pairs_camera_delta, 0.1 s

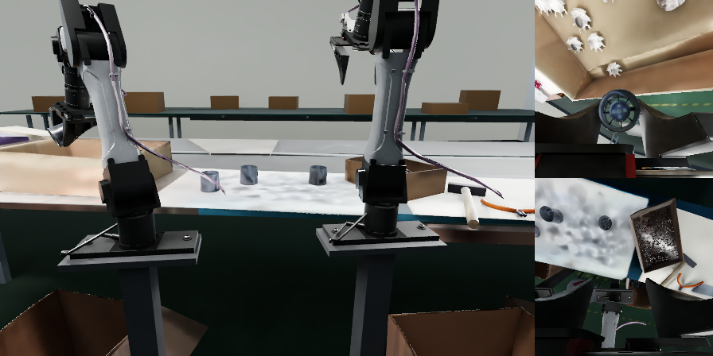R 233 -253 826, -6 72 69, 99 -4 13, 87. L -552 -110 882, -25 85 46, 74 48 -48, 54. Camera 286, 0 -96 -27

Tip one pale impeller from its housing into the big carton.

R: position x=+0 y=+0 z=+0 rotation rx=+0.1 ry=+0.0 rz=+0.0 | L: position x=+75 y=-44 z=+30 rotation rx=+23.7 ry=+5.5 rz=-23.0 grip=-11
